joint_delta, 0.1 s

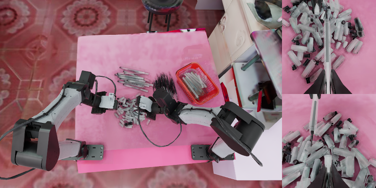R joints 50 101 38 22 -26 -20, 205 44 41, 11 79 -60, 99 -14 -1, 5. L joints -10 84 44 -49 36 87, 204 174 68, -8 -58 -81, -99 12 1, 8. Camera 0 40 862, 33 -1 -94, 0 -100 1

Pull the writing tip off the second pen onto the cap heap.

R491499489510487485495 L499499500504509499492
